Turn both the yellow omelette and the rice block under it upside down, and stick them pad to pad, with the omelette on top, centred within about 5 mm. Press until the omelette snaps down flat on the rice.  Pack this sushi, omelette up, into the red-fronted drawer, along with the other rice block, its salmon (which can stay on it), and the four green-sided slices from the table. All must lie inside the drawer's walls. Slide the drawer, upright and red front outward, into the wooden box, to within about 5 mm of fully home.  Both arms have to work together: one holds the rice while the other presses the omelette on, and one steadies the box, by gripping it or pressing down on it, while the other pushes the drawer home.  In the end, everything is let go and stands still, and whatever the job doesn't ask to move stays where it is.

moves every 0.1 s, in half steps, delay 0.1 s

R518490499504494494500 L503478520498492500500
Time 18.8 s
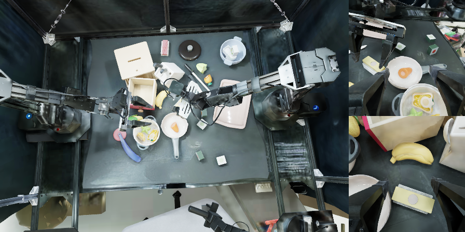C576 R497730327442579520533501594061 L484709304595530492495488401060

R538482500509490486500 L504456538498484500500
R560462499511484481500 L510420569494474498500
R574450500509480476500 L517396585490466497500
R584446497499474476500 L520396609486456507500
R586446497491472475500 L521406619481452515500
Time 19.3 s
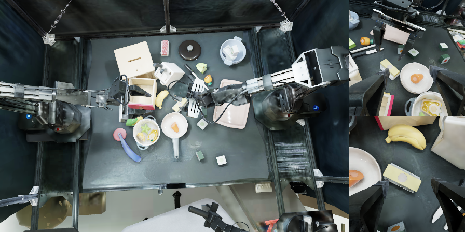C576 R508726326452585519517487598061 L485699316594533507512484402060

R584450501483474481500 L521428629474448527500
R580452503479476485500 L520446635472446532500
R564460502478482493500 L520468633468446538500
R548468501480488497500 L518480631466448540500
R526482499486496499500 L519482627464450538492
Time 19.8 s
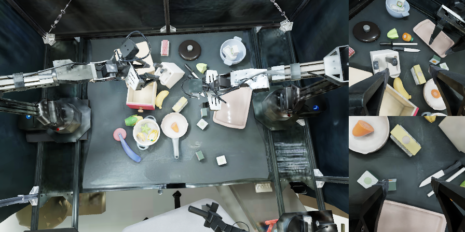C576 R525717324462592501491495599061 L487691345573560532555475421060

R510492503492502502500 L517482625462450536492
R502496502 L517488619462452534492
R498496504 L515492615464454532500
R498496506 L514512607466458532495
R498496506 L512530601466462530500
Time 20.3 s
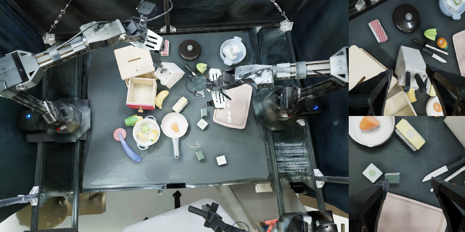C576 R528716324462593497490499599061 L488695371537588531587479456049

R498496506 L511556589466466530494
R498498504 L509576581468470530495
L510590569470474526495
L510596563475478525500
L509586557479480519500
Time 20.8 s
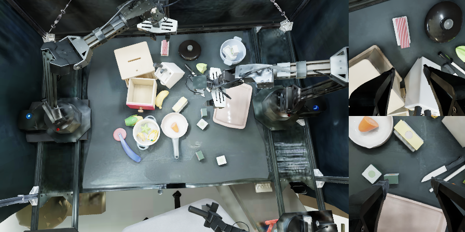C576 R528716324462592497491499600061 L489716388506599510598496482042

L507578550483482513500
R500500500 L500500500500500500500
L500500500500500500500
L513466513504498494500
L511462511504498494500
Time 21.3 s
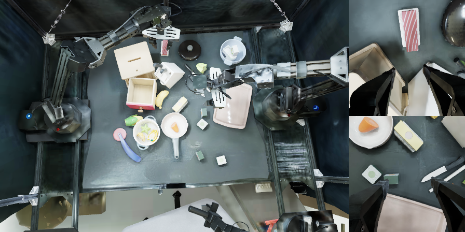C576 R527716325461592497491499600061 L487729386495600501599505485041

L506464506504500494500
L506466506504500492500
L506468504504500494500
L504468504504498494500
L504468506504500494500
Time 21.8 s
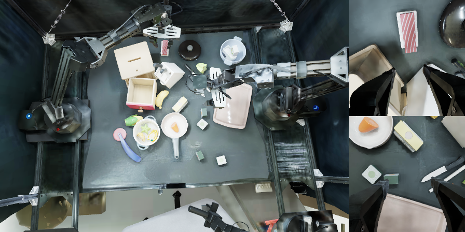C576 R527716325461592497491499600061 L488728387496600501599504485041

L506472506510498495500
L508476508516496497500
L506488508522496499500
L506502504524496503500
L512512505524496503500
L514518509522496501500
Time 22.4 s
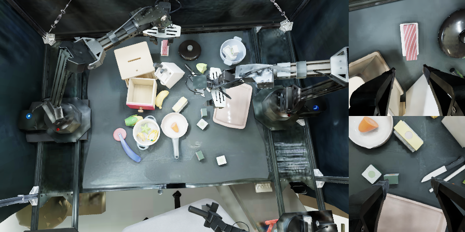C576 R528716325461592497491499600061 L489727391496599514599506490041

L511518513518498501500
L509520513516498503500
L506522508512500503500
L506526502508500504500
L504524496
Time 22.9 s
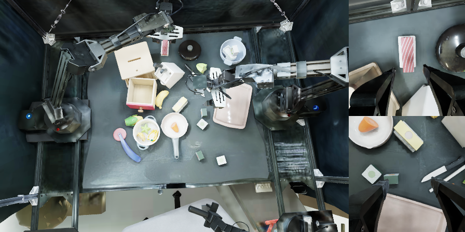C576 R528716325461592497491499600061 L491729394496597525600506493041

L500520494
L502514492
L502512492
L502514492
L502512492
L502510492
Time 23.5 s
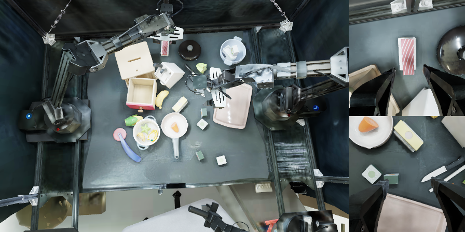C576 R528716325461592497491499600061 L491731395494596527599508494041

L500506494
L498506498
hold
hold
hold
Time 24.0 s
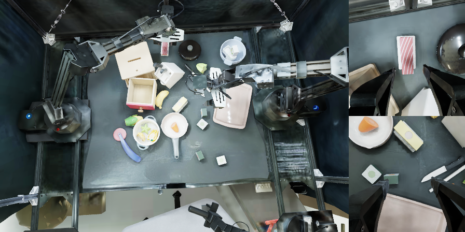C576 R528716325461592497491499600061 L491732394494596527599509493041

hold
L496508498
L494518494496500502500
L494526494
L492536492496500504500
L496540496
L500540498
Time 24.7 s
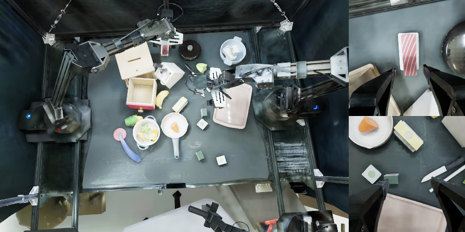C576 R528716324461592497491499600061 L490738393492596525599510493041

L502530500
L502524500
L502514500
L500506500
hold
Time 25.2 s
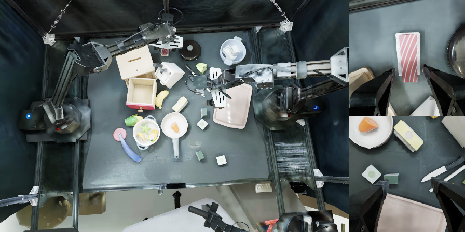C576 R528716324461592497491499600061 L490743393491597524599511493041

hold
hold
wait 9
L502498502500502500460
L502500500500500500460
L502498502500500500474
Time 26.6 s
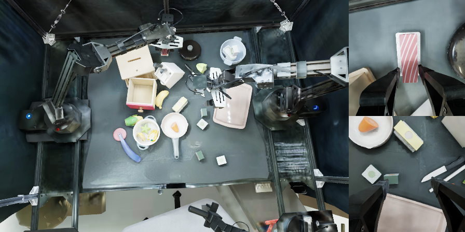C576 R528716324461592497491499600061 L490744393491597524599511493025

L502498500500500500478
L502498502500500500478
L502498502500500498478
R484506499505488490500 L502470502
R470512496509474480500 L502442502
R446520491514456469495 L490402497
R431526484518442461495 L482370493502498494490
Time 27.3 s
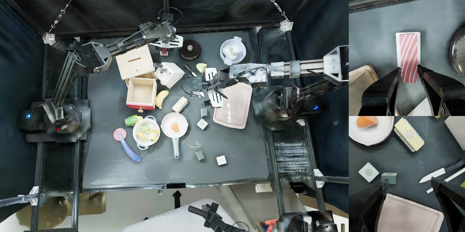C576 R525718324469595497481497598060 L489740392490597523599512493024

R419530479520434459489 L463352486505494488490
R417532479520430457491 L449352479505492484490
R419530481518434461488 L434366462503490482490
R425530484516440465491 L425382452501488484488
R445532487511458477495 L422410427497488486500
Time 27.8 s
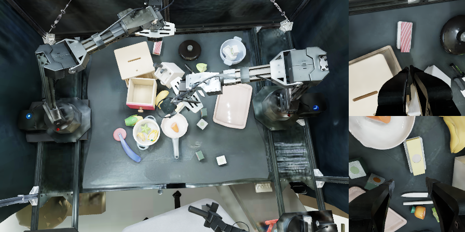C576 R510727319501600505435497576043 L481712386497597525600504497000

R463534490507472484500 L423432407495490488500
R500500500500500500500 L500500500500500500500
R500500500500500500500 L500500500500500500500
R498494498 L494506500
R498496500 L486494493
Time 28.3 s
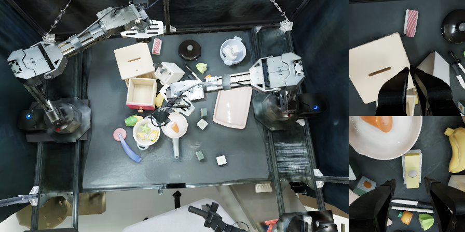C576 R506733318509599509425501567040 L474702379502597525600498501000

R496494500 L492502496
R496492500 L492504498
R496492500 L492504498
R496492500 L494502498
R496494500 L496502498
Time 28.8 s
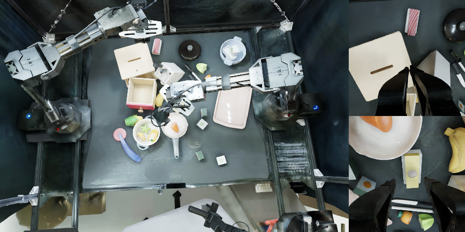C576 R506733318509599509425501566040 L473702378502597525600498501000

R498494500 L496502502
R498496500
R498496500
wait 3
L506500504500522504514
L512502509499544510508
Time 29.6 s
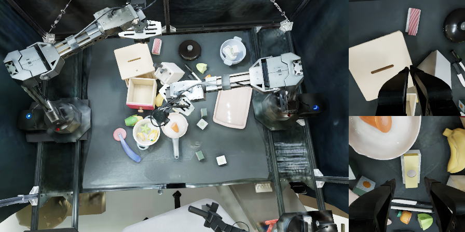C576 R505732318509599509425501566040 L473702378502597525600498500001

L521502517501572516509
L529508522501590520500
L533510526503600520509
L533512526503602520507
L535512526503604520511
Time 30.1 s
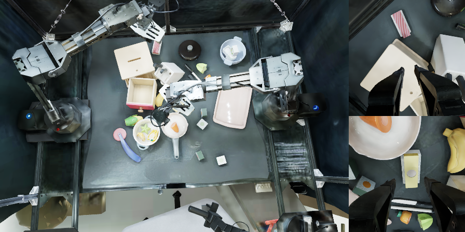C576 R505732318509599509425501566040 L477702382504597523579511440016

L533514526503604520508
L533514526503604520510
L530516528501604518507
L528520528501606518510
L526520530501604516507
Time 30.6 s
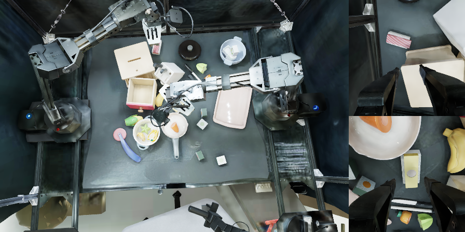C576 R505732318509599509425501566040 L483705388506598520503519402031

L524524527501604516508
L522528527499606514505
L518536529497606514500
L514540533497604514500
L502558534493602516500
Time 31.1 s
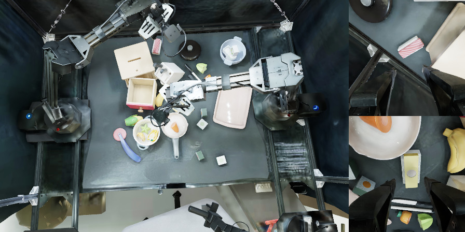C576 R505732318509599509425501566040 L488711394507599512425514436040

L492570538491602516500
L484582539487596513500
L480586539485590511500
L484578527488562507500
L491568516492536504500
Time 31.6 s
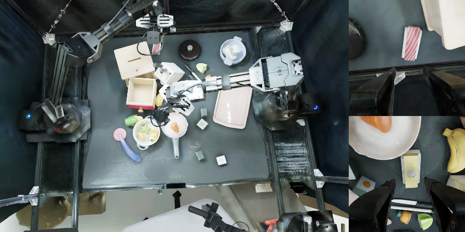C576 R505732318509599509425501566040 L484727401501600500400501506040

L502540504496518502500
L504524496496508502500
L504514492
L504508492
L506506492
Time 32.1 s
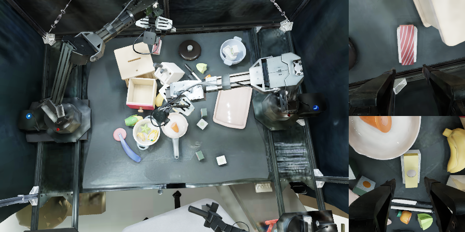C576 R505732318509599509425500566040 L483733403500600498401500516040

L506506492
L506502496
L504500496
L504500498
hold
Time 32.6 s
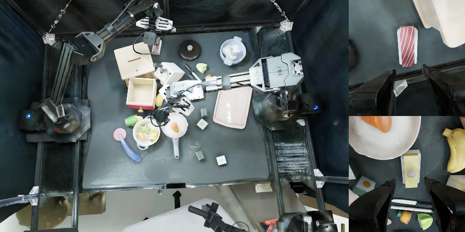C576 R505732318509599509425500566040 L483734402500600497401500517040

hold
hold
hold
L498508492
L497514486
L493526478
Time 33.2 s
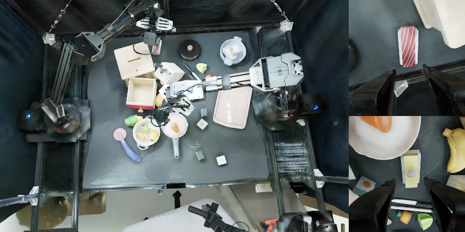C576 R505732318509599509425500566040 L484735402500600497402500517040

L494524474500502498500
L495522484
L498522492
L498518498
L498516498
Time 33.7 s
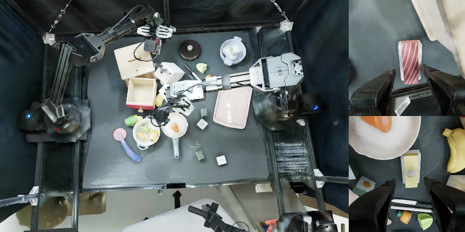C576 R505732318508599509425500566040 L483742399500600497402501518040

L496510498
L494508496
L494506496
L494506496
L496502496
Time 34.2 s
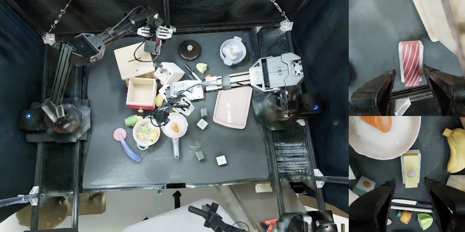C576 R505732318508599509425500566040 L483744399501600497402501518040

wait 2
L500496500
hold
L500496502
L500494502
L502494502
L502496502
L502494502
L502496502
L502494502
L502496502
L502494502
L502494502
L500494504500500500460
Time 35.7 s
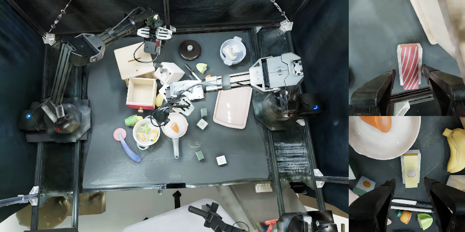C576 R505732318508599509425500566040 L483745398500600497402501518040

L500494502500500500460
L502494504502500500474
L502496504502500500478
L502496502502500500478
L502496502500500500478
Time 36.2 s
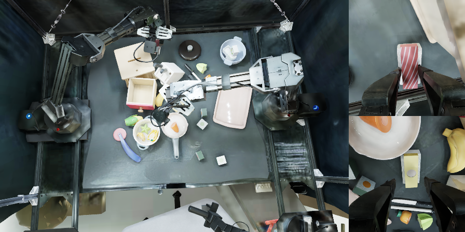C576 R505732318508599509425500566040 L483744399500600497402500518023

hold
hold
L500504498
L500504498
hold
hold
hold
L498504500
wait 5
L502474500
L504444502
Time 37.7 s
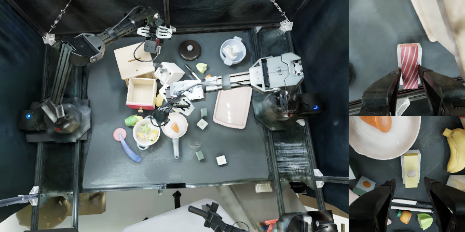C576 R505732318508599509425500566040 L483743399500600497402500518023

L508402504
L510372507
L500356496
L489352485
L469372452504498496490
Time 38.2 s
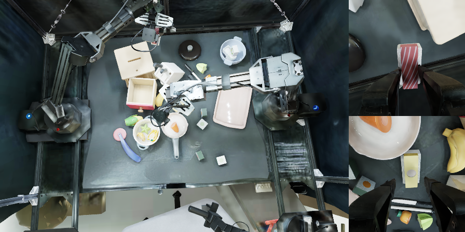C576 R505732318508599509425500566040 L483722399498600496402499519023

L450394425506498496490
L438434398506498496490
L429470384506496498490
L437492372506496500490
L446500367506496500490
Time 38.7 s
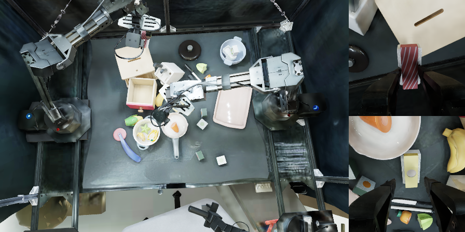C576 R505732318508599509425500566040 L472705380501600500401501516023

L466508360504496500490
L478510359504496500490
L490516359506498502490
L492518359506498502490
L501546382
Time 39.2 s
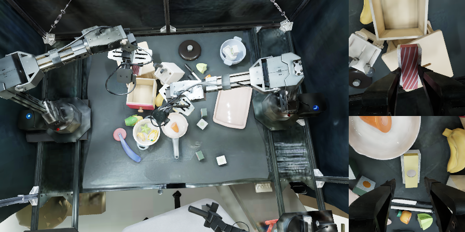C576 R505732318508599509425500566040 L467704353502600505401502512023

L507574410504498504490
L507586452
L507580480
L502560496
L498538502
